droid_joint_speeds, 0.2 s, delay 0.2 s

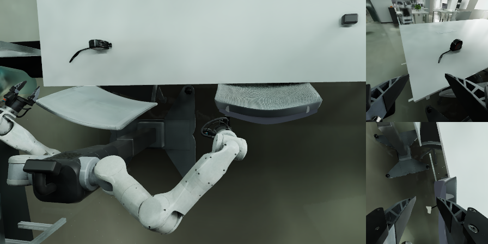R joints -60 39 27 -83 39 -33 69, 165 -616 259, 10 15 -98, 97 -23 6, 45. L joints 100 -75 -140 -113 18 36 -82, 360 397 148, 76 -33 -56, -39 -92 2, 80. Camera 322 -642 1306, -12 18 -98, -1 -98 -18

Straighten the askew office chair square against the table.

[-0.04, 0.12, -0.08, -0.16, 0.23, 0.04, -0.02, 0.45, 0.00, 0.00, 0.00, 0.00, 0.00, 0.00, 0.00, 0.00]
